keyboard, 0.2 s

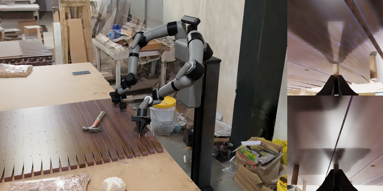R -191 784 2001, -28 82 50, -88 -1 -47, 4. L -21 779 1535, -11 78 -61, 98 0 -18, 4. Camera 826, 0 34 94, 100 0 0

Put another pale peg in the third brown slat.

R> x3 L> f3 q1 x3
